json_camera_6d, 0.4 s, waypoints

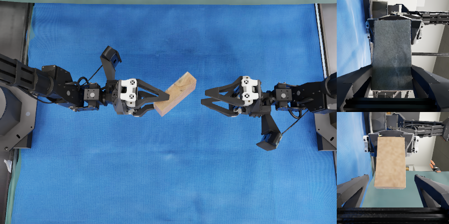R 91 -31 679, -100 1 0, 0 -21 -98, 69. L -7 -28 683, 100 1 1, 1 -22 -98, 46. Camera 811, 0 -21 -98
{"right": {"position": [0.091, -0.031, 0.679], "rotation": [0.011, 0.977, -0.211, -0.002, -0.211, -0.978], "gripper": 0.069}, "left": {"position": [-0.007, -0.028, 0.683], "rotation": [0.012, -0.975, 0.220, 0.012, -0.220, -0.976], "gripper": 0.046}}

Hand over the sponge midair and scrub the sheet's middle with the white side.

{"right": {"position": [0.044, -0.049, 0.686], "rotation": [0.008, 0.977, -0.215, -0.010, -0.215, -0.977], "gripper": 0.069}, "left": {"position": [-0.007, -0.028, 0.683], "rotation": [0.012, -0.975, 0.220, 0.012, -0.220, -0.975], "gripper": 0.035}}
